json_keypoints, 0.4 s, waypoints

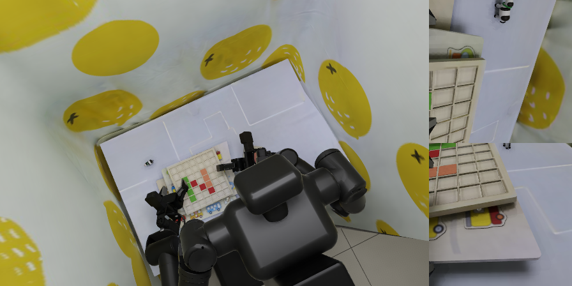R 214 28 64, 26 63 -74, -16 -72 -67, 92. L 242 249 71, 74 -38 -56, -12 -89 44, 92. Camera 67 142 1410, 19 -9 -98, -42 -91 0
{"right": {"points": [183.8, -47.7, 152.7, 223.2, 68.3, 102.1, 205.6, -13.1, 26.7]}, "left": {"points": [153.6, 294.6, 138.7, 235.6, 199.6, 96.3, 248.6, 299.1, 46.6]}}

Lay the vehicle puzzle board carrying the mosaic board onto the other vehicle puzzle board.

{"right": {"points": [141.4, -11.8, 152.8, 178.3, 107.7, 110.7, 162.8, 33.5, 30.7]}, "left": {"points": [115.8, 320.0, 137.5, 201.8, 229.3, 95.3, 209.4, 326.4, 44.8]}}
